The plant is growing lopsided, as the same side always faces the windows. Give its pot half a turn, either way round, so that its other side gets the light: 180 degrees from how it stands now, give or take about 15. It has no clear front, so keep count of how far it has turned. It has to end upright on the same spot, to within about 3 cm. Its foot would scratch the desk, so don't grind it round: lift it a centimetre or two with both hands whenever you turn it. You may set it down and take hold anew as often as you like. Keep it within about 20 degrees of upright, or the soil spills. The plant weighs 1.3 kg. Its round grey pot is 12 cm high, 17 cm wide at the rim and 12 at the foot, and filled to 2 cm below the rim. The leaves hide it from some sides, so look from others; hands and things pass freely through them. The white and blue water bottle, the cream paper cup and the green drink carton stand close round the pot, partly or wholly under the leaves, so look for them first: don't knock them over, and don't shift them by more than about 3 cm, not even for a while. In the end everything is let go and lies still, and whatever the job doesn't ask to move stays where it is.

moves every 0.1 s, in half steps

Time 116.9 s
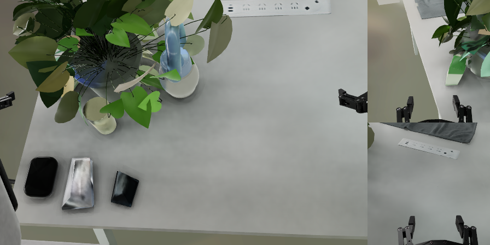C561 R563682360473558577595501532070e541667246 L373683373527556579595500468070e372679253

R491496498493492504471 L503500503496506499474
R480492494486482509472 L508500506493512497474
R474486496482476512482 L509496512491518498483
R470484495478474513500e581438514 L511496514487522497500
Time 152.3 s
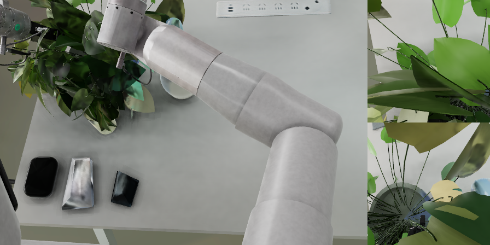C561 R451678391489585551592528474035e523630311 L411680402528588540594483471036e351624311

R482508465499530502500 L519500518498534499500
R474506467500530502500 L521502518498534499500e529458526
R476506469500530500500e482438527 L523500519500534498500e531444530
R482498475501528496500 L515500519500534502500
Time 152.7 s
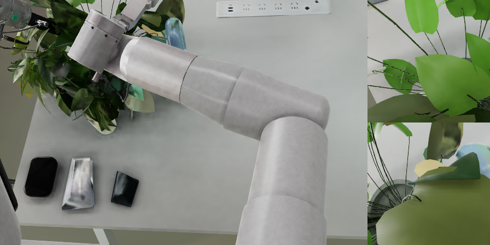C561 R448680384500586551582529451035e518625314 L414680406538587531584482448036e357617316

R483492481503530497500 L519500518499534502500
R481502482503530497500 L522510517499534502500
R479514482501528498500 L522518515500534502500
R483512490501514498500 L514516507499520502500
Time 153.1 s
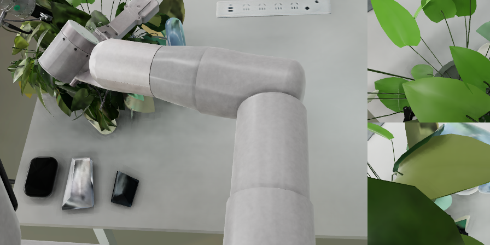C561 R446681381512585550569529434035e511615317 L417682410543587522570483431036e367612321

R488516494501504498500 L509518502499508502500
R493522496500504498500 L510520498500506500500
R492526494 L511524493498506499500
R492522494 L510520491498506499500
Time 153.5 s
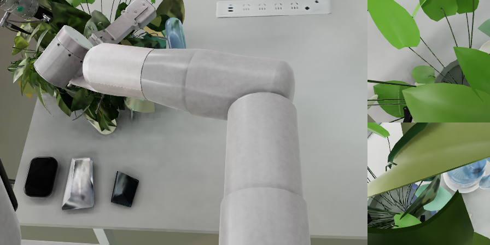C561 R445684381514585550568529432035e508616318 L418685411544587521568483428036e371613322

R495520497 L509518494
R493520497 L508518492
R493522497 L510520491
R493522497e495526495 L510520491
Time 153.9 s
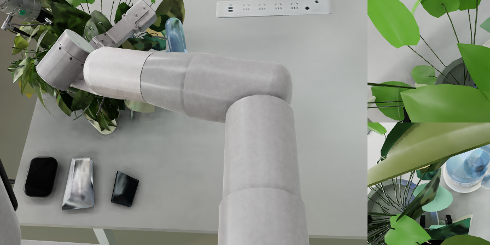C561 R445686381515585551568529432035e507617317 L418687411544588520567483428036e372614322

R495518497e497524495 L510516491
R494514491 L509510494
R494508493 L511504493
R493506496 L511504493
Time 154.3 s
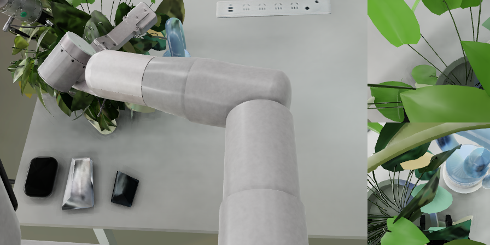C561 R445687381515585550567529432035e507620317 L418688411544588521567483428036e372614322

R495506495 L510504491
R495506495 L510504491
R495504497 L509504494
R496502499 L503502497
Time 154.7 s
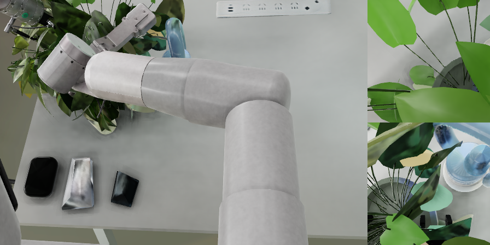C561 R444688381514585550568528432035e507620317 L419689410544588520567483427036e372615322

hold
hold
hold
R500500500500502500464 L500500500500500500464
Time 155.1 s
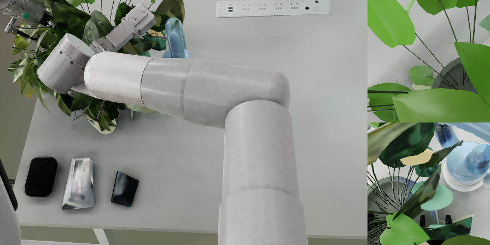C561 R444688381514585550568528432029e507620317 L419689410544588519566483427030e372615322

R500500500500502500464 L500500500500500500464
R502500500500502500477 L500500500500500500477
R502500500500502500487 L500500500500500500488
R502500500500500500487 L500500500500500500488
R502500500500500500487 L500500500500500500488
R502492500 L500492500
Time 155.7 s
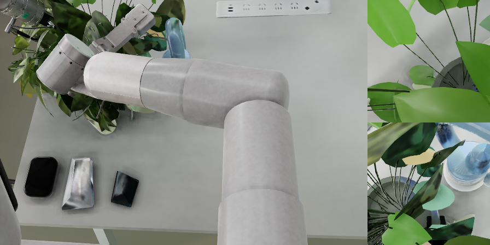C561 R444688381514585550568529432014e507619317 L419689410544588519566482427013e372614322

R502484500 L500484500
R500476500 L499476502
R499470506 L496468507
R498476509 L496474509
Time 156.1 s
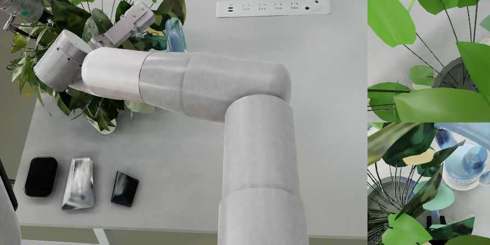C561 R444685380515586549568528432014e507617317 L420686409544588518566482427013e372613322

R497486507 L496484507
R499492504 L495490505
R499490506 L496490507
R497490507 L496488507
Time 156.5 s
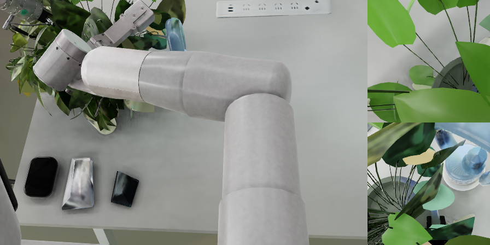C561 R444685380515586549568528432014e507616318 L420686409544588518566482427013e371613322

R497490507 L496488507
R499494504 L496492507
R499496504 L497494505
R499496502 L497496503
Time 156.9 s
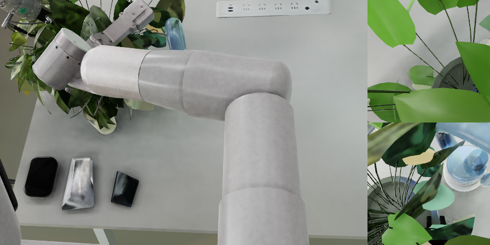C561 R444684380514585550568528432014e507616318 L419685409545588519566482427013e371613322

L497498503
hold
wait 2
R506498507500488500490 L493496496500488502490
R509494512500476500490 L486494491500476502490
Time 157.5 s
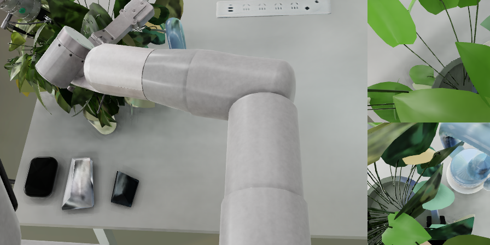C561 R445683382511585552572529437014e509616317 L418684409542588522571483432013e368613321

R514496515498470500490 L485494481500470498490
R516502517498466500490e550538486 L484500477500466498490
R514504517498464500490e550546484 L485502473500466498490
R513512513496466501490 L489504470500466500490
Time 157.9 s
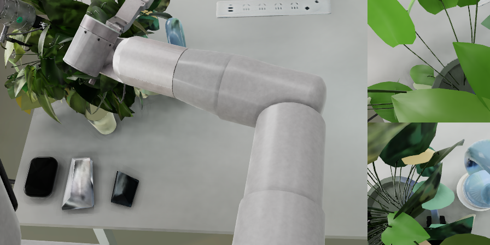C561 R446682386498585553586529458014e518620315 L414684406535588532587483453013e356619315

R514510515496466501490 L491504471500466498490
R515506519498466500490 L494500473501466498490e466514475
R511504522498464500490e524526488 L496500474501466498490e468498479
R510502524500464498490e516530488 L494498473502466501490
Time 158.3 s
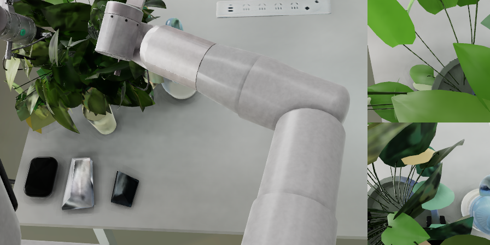C561 R448682391484585550594528483014e524622314 L412684400526588540596482478013e350623310

R505508521498466500490 L496500472502466501490
R505510519498466500490 L499502469500466500490
R505506521498470500490 L502500473500468498490
R505508519498476499490e491514498 L505502478501474498490
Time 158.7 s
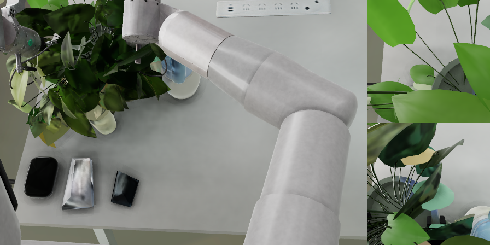C561 R448683395472585544596529506014e526622313 L411684395515588545598483502013e348625308

R503508512500486498490e491522496 L505502487502486500490e501522494
R500514502 L503508493e503522495
R506518499 L505512497
R506518501 L506514499
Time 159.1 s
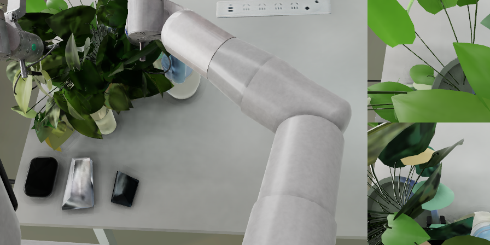C561 R447684396470585543595529510014e524625313 L411686394512588546598483506013e348627307

R504514501 L506508499
R504514501 L506510499
R504516501e497518495 L506512499
R506516499e497518495 L505512497
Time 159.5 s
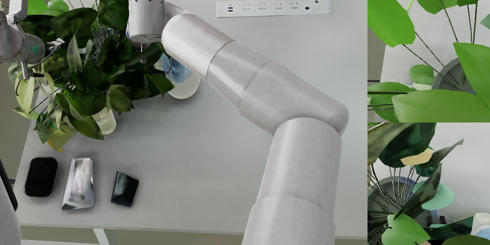C561 R447686396470585543595529510014e524627313 L411688394512588546598483506013e348628307

R505512497 L505508497
R506506499 L506504499
R504504501 L506500499
R504504501 L506500499
R504504501 L506500499
R504502501 L504500499
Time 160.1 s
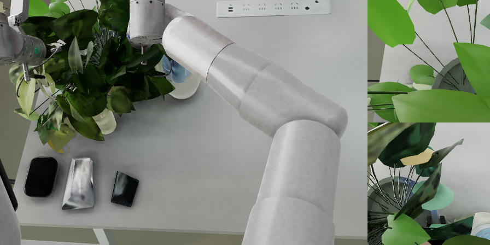C561 R448687396470585543595529510014e524628312 L411688394512588546598483506013e348628307

R504502501
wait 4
R500502500500500500517 L502500500500500500514
R500502500500500500517 L502500500500500500513
R499488496500500500513 L500488498500500500510
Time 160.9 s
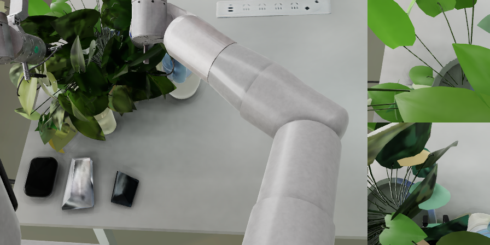C561 R449687397471585543596528509028e524627312 L411687394512587547598483506023e348628307

R493474489 L501480494
R495454487 L499460494
R496446484 L498450492
R501426479e518496496 L491432488
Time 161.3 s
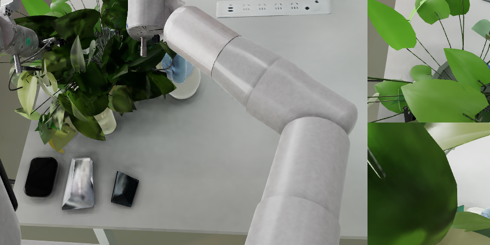C561 R451677395472586543596527508029e527625312 L410679393512588546598483506024e346625306

R504408474503496503500e521494495 L483420481502504500500
R507398468509496504500 L467414473510508500500e457478465
R518396461513496501500 L452416462512510499500e443478448
R528396452515498501500 L441428450514512499500
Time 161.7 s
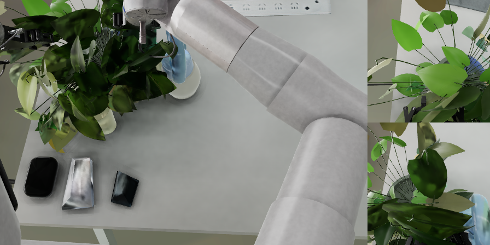C561 R455657388471583548596527511029e535622310 L403661387516584552598482499024e338620299

R537402446516498500500 L434434447516512498500
R537428446516498500500 L438452453514510499500
R538450450513498501500 L447470459510508500500
R535462449510496500500e561466463 L452478460508508500500
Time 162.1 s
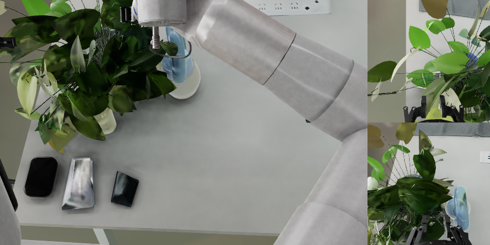C561 R463643379471577557596526513029e547618304 L392651378521578559598481490024e327615283

R524476464506498499500e547460473 L467486471504506501500
R530482462506498499500 L462490470504504501500
R534486451506498501500 L461490464506506499500
R537488448506498501500 L450490462504504501500
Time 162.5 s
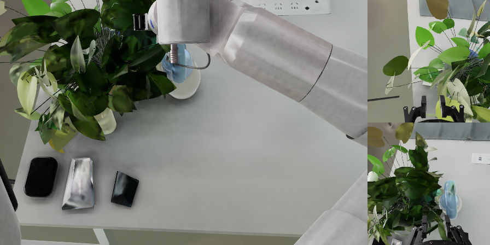C561 R471638371472574561596524515029e556613297 L384647372524575562597482485024e322612270

R527494457e542476459 L462494468502504501500
R521500464502498500500e535472463 L469498474
R520500471 L474504477
R516502474 L479506482500502500500
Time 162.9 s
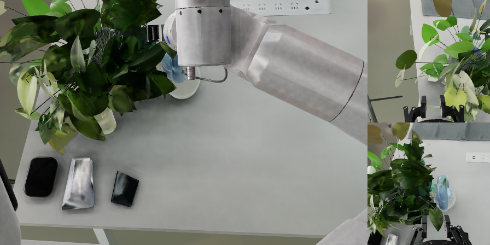C561 R476637365472573563596523515029e563610290 L378645368524574563597483483024e320609261

R509504477 L484506483
R506504480 L486508485
R502506481e514484482 L491508488
R502506483e512484483 L493508487
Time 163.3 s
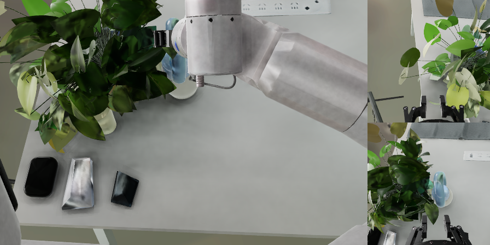C561 R479637362472573563596523515029e566609286 L375645366525573564597483482024e320607257

R500506484500498500500e511486485 L493508487
R500506484e511488485 L491508490
R503502485 L491508490
R497504488 L496508493
